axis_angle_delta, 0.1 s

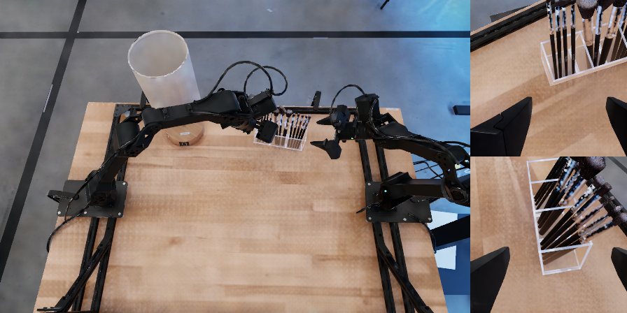R 213 -240 117, 27 77 -58, 94 -34 -1, 79. L 204 -24 166, 37 -29 -88, -48 -87 8, 58. Camera -308 22 1029, 43 1 -90, 2 -100 0

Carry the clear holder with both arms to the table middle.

right position: 1.1 -0.8 -3.5; rotation: 0.63 -0.29 0.72 12.1; gripper: 8.0
left position: 2.6 -1.2 -3.5; rotation: -0.03 -0.09 1.00 13.4; gripper: 5.3
